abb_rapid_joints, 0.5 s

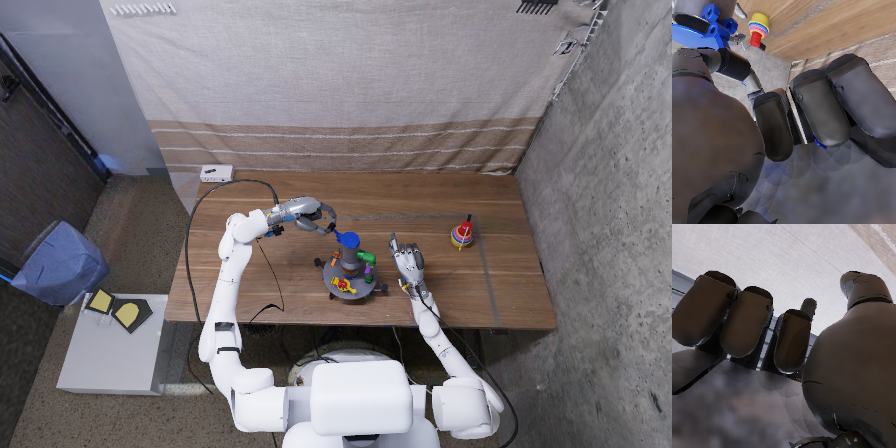R joints -58 -30 -26 -92 -77 -18 -55, 576 -149 226, 97 21 -16, -18 9 -98, 30, tips -50 -145 232, -48 -180 232, -22 -142 136, 2 -144 130, 17 -149 127. L joints 25 35 10 -99 1 -10 -57, 540 65 367, -26 -60 -76, 92 -39 0, 19, tips -70 156 212, -70 186 215, -40 150 120, -16 154 117, 1 158 112. Camera -108 40 1402, 54 1 -84, -1 -100 -2
T_ROB_R: MoveAbsJ [-58.2,-29.8,-25.8,-92.4,-77.0,-17.7,-54.6], vmax, fine, tool0;
T_ROB_R: g_MoveTo 30.2;
T_ROB_R: Set_thumb [-49.6,-144.9,231.6];
T_ROB_R: Set_index [-47.6,-180.5,231.7];
T_ROB_R: Set_middle [-21.8,-142.1,136.1];
T_ROB_R: Set_ring [1.7,-144.1,130.0];
T_ROB_R: Set_little [17.3,-148.7,126.7];
T_ROB_L: MoveAbsJ [24.6,35.2,9.9,-99.3,0.6,-10.5,-57.0], vmax, fine, tool0;
T_ROB_L: g_MoveTo 18.5;
T_ROB_L: Set_thumb [-69.8,156.1,212.5];
T_ROB_L: Set_index [-70.0,186.1,215.3];
T_ROB_L: Set_middle [-39.8,149.5,119.6];
T_ROB_L: Set_ring [-15.6,153.7,116.7];
T_ROB_L: Set_little [1.0,157.9,111.8];

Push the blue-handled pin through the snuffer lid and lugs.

T_ROB_R: MoveAbsJ [-53.0,-38.6,-28.4,-88.6,-86.0,-11.8,-59.2], vmax, fine, tool0;
T_ROB_R: g_MoveTo 32.5;
T_ROB_R: Set_thumb [-49.6,-145.1,231.5];
T_ROB_R: Set_index [-47.4,-180.2,231.7];
T_ROB_R: Set_ring [1.8,-143.9,130.3];
T_ROB_L: g_MoveTo 0.0;
T_ROB_L: Set_thumb [-69.9,155.9,212.5];
T_ROB_L: Set_little [1.1,157.8,111.9];
